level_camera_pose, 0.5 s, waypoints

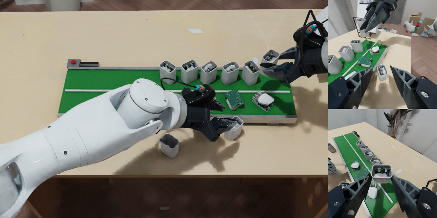R 251 722 632, -54 69 48, 67 0 75, 42. L 130 765 505, 76 57 31, 39 -3 -92, 42. Camera 869, -2 82 57, 100 2 0
R563680408446569548567500575042 L532691376576557531539497408042

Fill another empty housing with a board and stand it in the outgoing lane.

R569690416462570561585500553000 L536696376561565545560499420043
